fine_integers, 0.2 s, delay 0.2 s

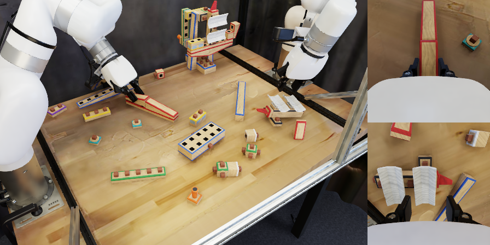R -187 -275 150, 28 7 -96, 37 91 18, 50. L 194 95 44, -65 -27 -71, -38 92 0, 31. Camera -679 499 700, 63 -45 -64, -58 -82 0
-18681,-27512,14973,5808,28077,1850,4966,19392,9463,4420,4643,-23162,1903,3118

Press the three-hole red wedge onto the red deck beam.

-18663,-27497,14970,5809,28083,1863,4994,19331,9598,3744,4677,-23165,1887,0
